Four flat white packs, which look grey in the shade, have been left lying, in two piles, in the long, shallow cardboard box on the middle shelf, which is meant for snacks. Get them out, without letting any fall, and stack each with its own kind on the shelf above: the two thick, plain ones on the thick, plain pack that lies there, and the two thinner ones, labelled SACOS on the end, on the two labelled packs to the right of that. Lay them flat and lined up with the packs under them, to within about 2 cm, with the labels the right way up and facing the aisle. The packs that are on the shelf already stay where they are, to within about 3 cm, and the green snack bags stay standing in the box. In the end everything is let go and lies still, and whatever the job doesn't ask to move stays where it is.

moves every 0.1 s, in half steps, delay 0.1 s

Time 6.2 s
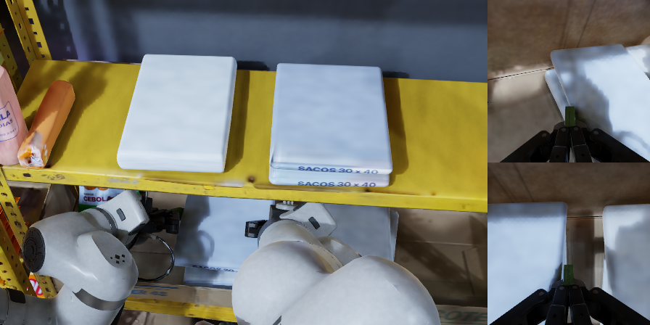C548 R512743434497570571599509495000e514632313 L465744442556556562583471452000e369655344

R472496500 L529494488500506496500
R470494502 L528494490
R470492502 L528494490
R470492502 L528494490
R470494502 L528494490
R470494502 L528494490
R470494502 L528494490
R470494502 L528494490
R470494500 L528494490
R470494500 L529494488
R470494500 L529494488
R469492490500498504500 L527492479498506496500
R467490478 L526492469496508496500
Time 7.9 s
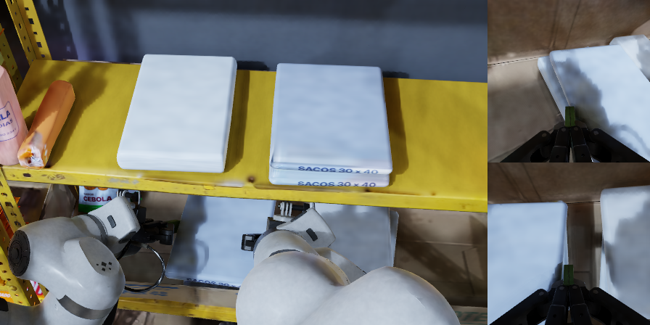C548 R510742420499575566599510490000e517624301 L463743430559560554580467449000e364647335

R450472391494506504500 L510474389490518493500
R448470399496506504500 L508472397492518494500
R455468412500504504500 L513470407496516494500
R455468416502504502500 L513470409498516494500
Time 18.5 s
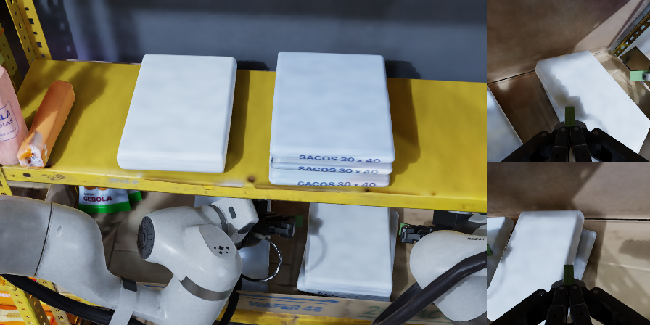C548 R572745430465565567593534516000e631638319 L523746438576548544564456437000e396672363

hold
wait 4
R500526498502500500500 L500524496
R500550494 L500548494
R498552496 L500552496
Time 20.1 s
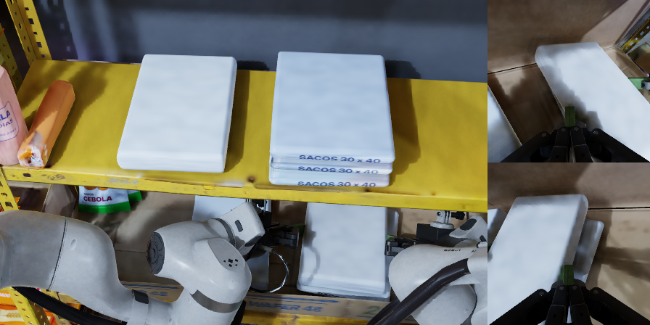C548 R567754431466565568593533515000e630646327 L525755439575548546566457438000e399680364

R500500500 L500500500
R490498501 L490500501
R492500500 L496500498
hold
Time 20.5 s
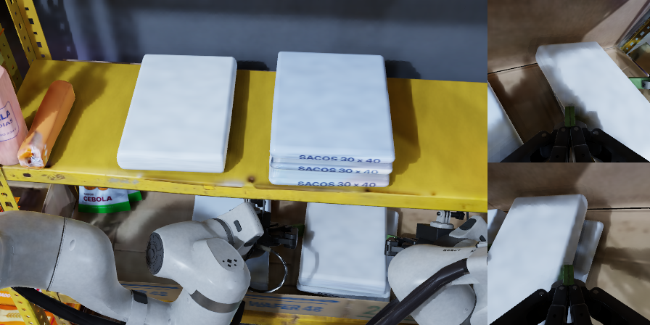C548 R567754431466565568593533515000e630646327 L524755439574548547566457439000e399680364

hold
hold
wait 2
R504500500 L490500505498508500500
R512500497500504502500 L480498507498516500500
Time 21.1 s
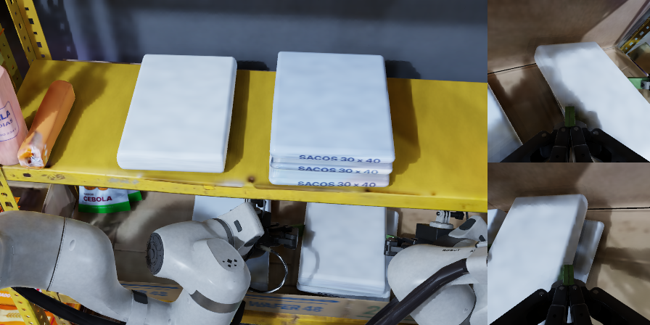C548 R567754430466565568593533515000e630647327 L525755439575548546565457438000e398679364

R512500497 L480498507498514498500
R510500497 L490498501
L508502494
R504498500 L506500498
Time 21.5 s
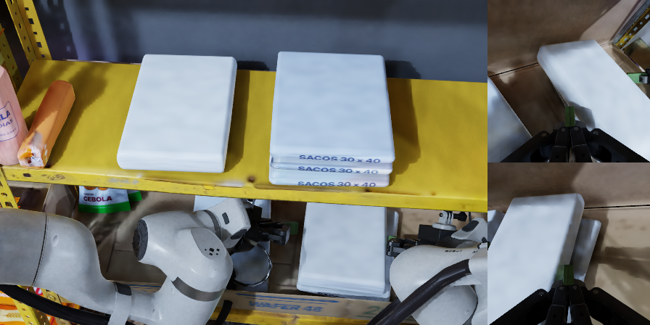C548 R568755430467565568593534513000e631647326 L523755439578548541561456434000e394678363

R504498500 L498496502
R504498500
hold
hold
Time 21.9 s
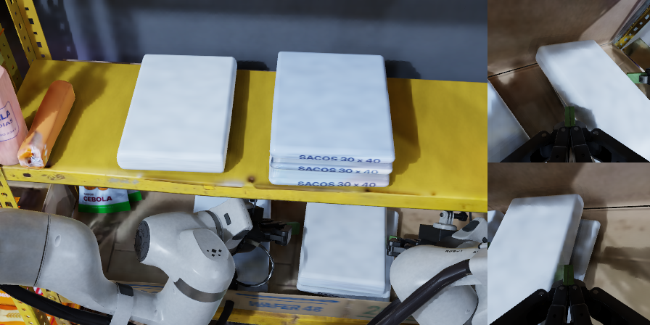C548 R568754430467565569593533513000e631647326 L522755440578547541561456434000e395678363

hold
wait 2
R494500508494494502500 L508502498498492504500
R487500515490490505500 L514502497496484508500
R487498515492494502500 L522502495498488506500
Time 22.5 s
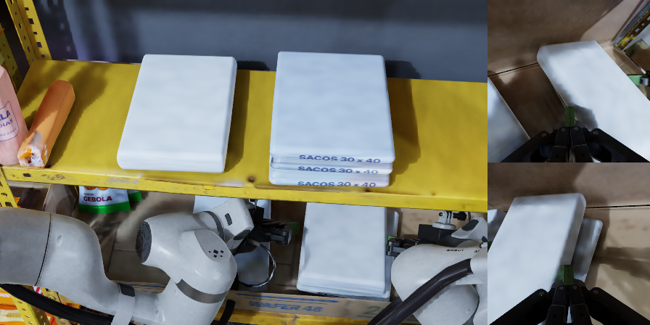C548 R567755431463566565592535516000e631646326 L523755439575550544566457438000e397677364

R486498507 L522500497
R476502499 L512504499
R470502500 L516502497
R472502500 L522500495
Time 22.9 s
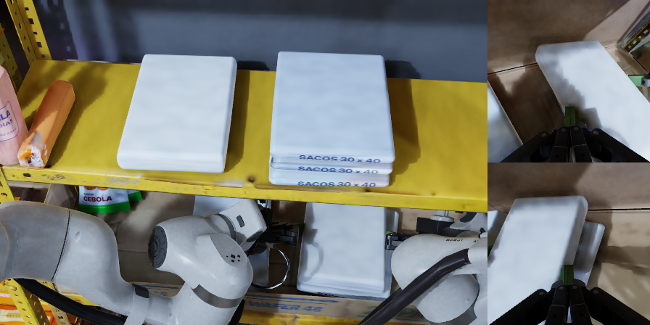C548 R567754432465567566593535515000e629645327 L525755440573551546568458440000e401676365

R470502500 L524500493
R464488496500494504500 L517486489502504498500
R456474492504492508500 L509472487504504498500
R447458489507490510500 L501454482506506496500
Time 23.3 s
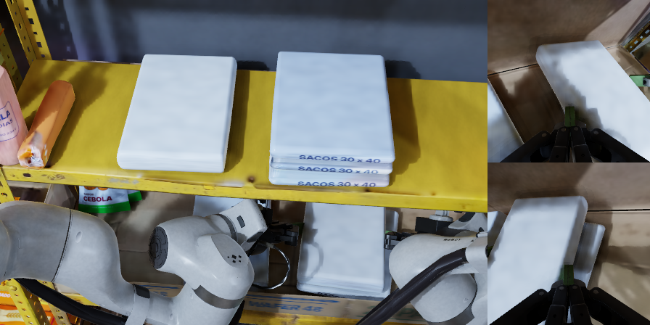C548 R565752432464566566592535516000e630645326 L523754440572551548569459440000e400675364

R449450485509488512500 L501442476506508494500
R447450485509488510500 L501440476506508494500
R447450485509488512500 L501444478508508496500
R449452487509490510500 L501444478508508496500
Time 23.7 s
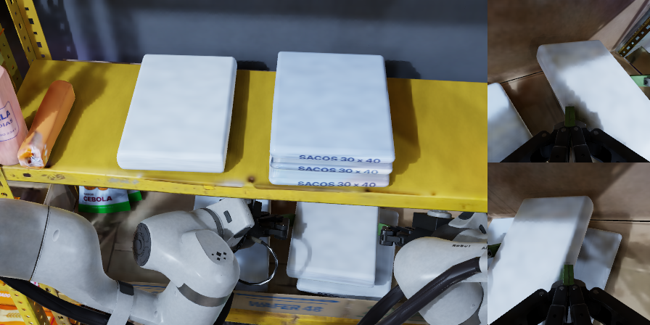C548 R560743430458559569590538523000e633645321 L519744438574547549567462436000e393671362

R449450487509488510500 L501444478508508496500
R459470490504490506500 L511464479504506496500
R470490494500494504500 L521482483500506496500
R476500497 L527496486
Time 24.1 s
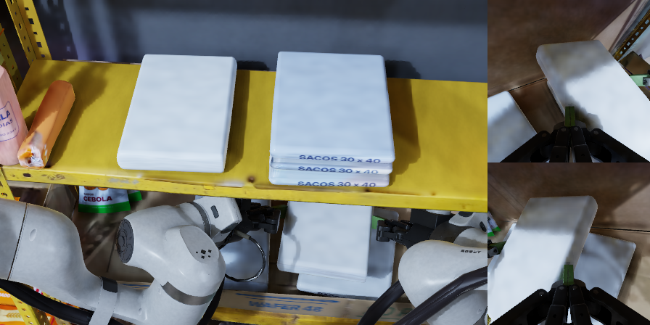C548 R557737429454555570588540527000e636645317 L516738437575545549566463434000e389667360

R474498499 L524492491
R472498500 L523492489
R474498497 L523492489
R474498497 L523492489
R474498497 L523492489
R474498497 L523492489
R474498497 L523492489
R474498499 L523492489
R474498499 L523492489
R474498497 L523492489
R465498490496496504500 L517492479498504498500
R459500480494494504500 L508492470496504498500
